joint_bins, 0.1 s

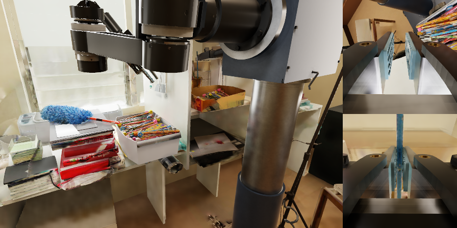R joints -6 49 -103 5 75 89, 686 -293 439, 96 -21 -18, -21 -98 1, 5. L joints -7 73 -33 51 -116 12, 417 195 394, -48 -42 -77, 45 63 -63, 13. Camera -302 599 517, 78 -54 -33, -57 -82 0

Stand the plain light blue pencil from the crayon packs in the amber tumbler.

125 128 128 125 128 130 5 128 128 128 128 128 128 40
